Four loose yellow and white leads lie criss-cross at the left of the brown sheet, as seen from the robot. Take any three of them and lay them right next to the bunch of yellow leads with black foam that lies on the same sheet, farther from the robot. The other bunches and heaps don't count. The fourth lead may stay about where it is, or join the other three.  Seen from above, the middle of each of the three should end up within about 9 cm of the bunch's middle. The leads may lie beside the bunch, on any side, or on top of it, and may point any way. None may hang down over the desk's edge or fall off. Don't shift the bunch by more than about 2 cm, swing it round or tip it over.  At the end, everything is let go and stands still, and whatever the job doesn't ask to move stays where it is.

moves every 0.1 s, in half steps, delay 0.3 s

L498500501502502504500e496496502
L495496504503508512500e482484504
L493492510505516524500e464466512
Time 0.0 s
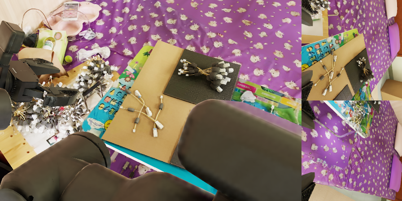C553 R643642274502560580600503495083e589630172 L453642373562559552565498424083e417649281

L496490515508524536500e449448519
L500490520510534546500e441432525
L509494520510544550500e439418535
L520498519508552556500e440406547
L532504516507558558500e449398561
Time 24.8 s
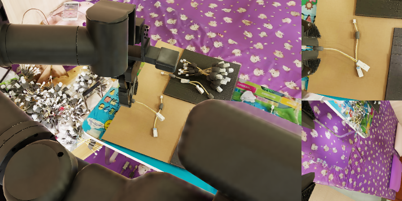C553 R643642274502560580600503495083e589630172 L486668377500600500473500404009e418593344

L537504527507500497493e528494522
L552504536511500495493e541490532
L568504542513500494493e553488539
L578502546515500495493e563488541
L587500546517500494493e572488542
L590502538517502494493e575488538
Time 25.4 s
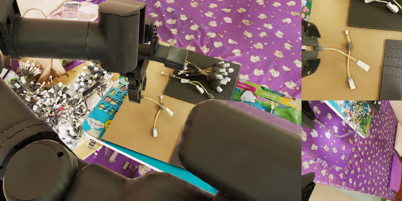C553 R643642274502560580600503495083e589630172 L494669383503600506473507404009e424592349

L589500532517502494493e578488535
L587498526516502497493e580490530
L582496520516502497493e578490526
L573496510514502498493e570492518
L562496505510500498493e559494515
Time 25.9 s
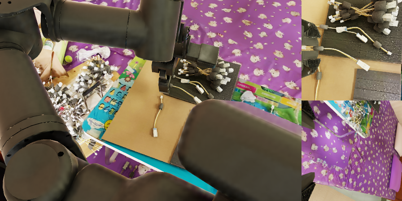C553 R643642274502560580600503495083e589630172 L515670394508597522473524407009e441589358

L547496502508500498493e545496508
L529498500e527498505
L513500499e510500502
hold
hold
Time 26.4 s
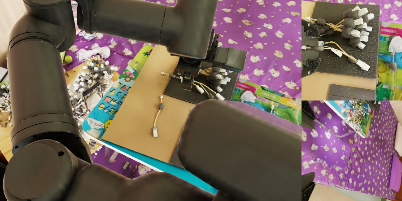C553 R643642274502560580600503495083e589630172 L530669396509594533473534410009e456587362

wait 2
L502510504
L503520507
L502526508
L501526506
L500518504e504486498
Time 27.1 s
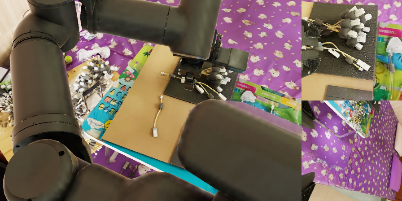C553 R643642274502560580600503495083e589630172 L532670397510594533474534410009e457587362

L501512502e504480498
L498506505
L499504503500502500514
L500504500500502500512
L500500500500500500509
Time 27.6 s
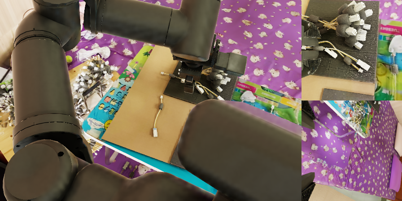C553 R643642274502560580600503495083e589630172 L532674398510594533473534410009e459587363

hold
hold
hold
hold
L499490498
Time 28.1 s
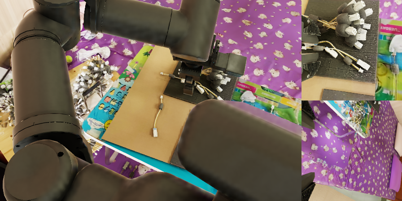C553 R643642274502560580600503495083e589630172 L532675398510594532473534410019e458586363

L498482496
L499472494502500499509
L498470492502500499509e497466495
L498468492500500500508e498460492
L499478498
L500486500
L497490497
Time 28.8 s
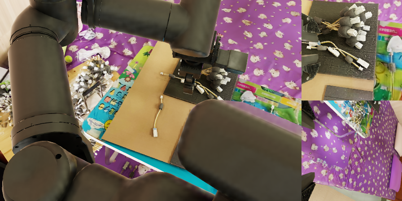C553 R643642274502560580600503495083e589630172 L531670396510594532473534410026e458583362

L498492496e497480495
L498496496e498482496
hold
hold
hold
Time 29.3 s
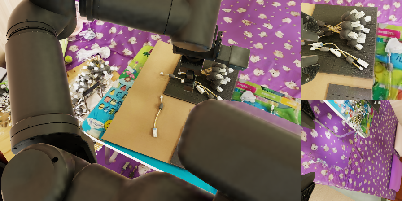C553 R643642274502560580600503495083e589630172 L531666396509594532473534410028e458579361

hold
L499490498500502500519
L500478496500502500519
L501476497502500499515
L499476498502500499524
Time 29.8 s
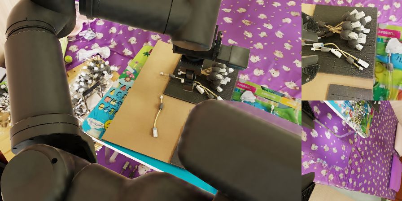C553 R643642274502560580600503495083e589630172 L531666396509594532473534410030e458577361

L498472496499500498520e497464488
L498468496500500500515e498458486
L496470502503500501506
L498472496500500500519
L496472495500500500518
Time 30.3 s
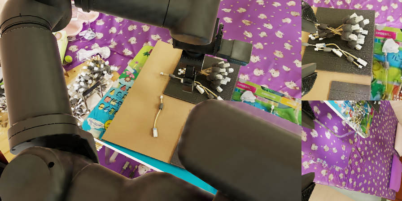C553 R643642274502560580600503495083e589630172 L531660394510594532473534410062e457573359

L497474497502500499514e499468487
L498482496500500500507e501468488
L497486499
L498494501
hold
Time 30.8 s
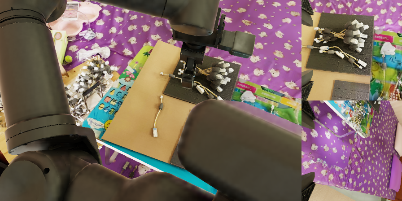C553 R643642274502560580600503495083e589630172 L531654393510594532473534410082e457566357

hold
hold
hold
hold
hold
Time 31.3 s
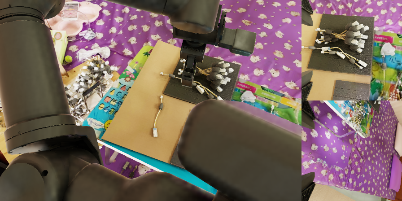C553 R643642274502560580600503495083e589630172 L530653394510594532473534410083e457564356

hold
hold
hold
hold
hold
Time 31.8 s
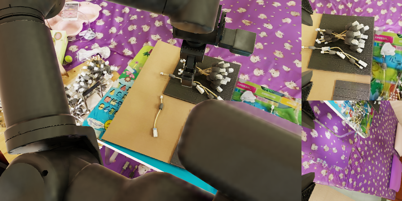C553 R643642274502560580600503495083e589630172 L530653394510594532473534410083e457564356

hold
hold
hold
hold
hold
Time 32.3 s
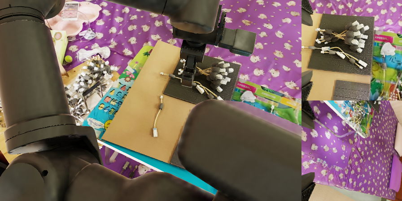C553 R643642274502560580600503495083e589630172 L530653393510594532473534410083e457564356

done
